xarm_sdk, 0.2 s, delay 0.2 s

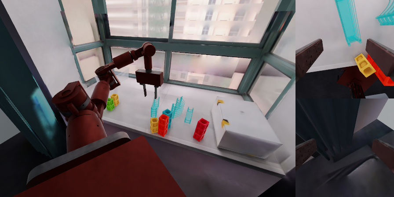R 613 -404 -99, 76 1 -65, 1 -100 0, 94. L 444 611 168, 8 -3 -100, 51 -86 7, 70. Base. Head 58 33. Camera 78 45 589, 43 71 -55, 86 -52 0
right.set_servo_cartesian([612.9, -404.5, -99.2, 179.8, -49.4, 0.8])
right.set_gripper_position(850)
left.set_servo_cartesian([443.7, 611.2, 167.9, 176.1, -2.8, 31.1])
left.set_gripper_position(629)
base.move(0.0, 0.0, 0.0)
head.move(58.4, 32.8)

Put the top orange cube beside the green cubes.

right.set_servo_cartesian([612.9, -404.7, -99.1, 179.7, -49.4, 0.8])
left.set_servo_cartesian([440.3, 492.9, 172.5, 177.5, -1.4, 27.5])
left.set_gripper_position(632)
head.move(58.2, 32.8)
